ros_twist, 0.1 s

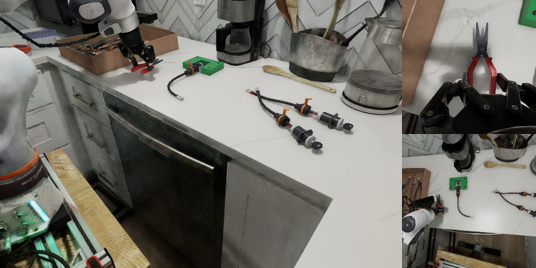R 498 249 39, 31 16 -94, 37 -93 -3, 62. Camera 37 -607 392, 54 61 -58, 75 -67 -2

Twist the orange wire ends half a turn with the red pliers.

twist: {linear: {x: 0.001, y: 0.006, z: -0.037}, angular: {x: 0.02, y: -0.04, z: 0.00}}
gripper: {position: 0.062}
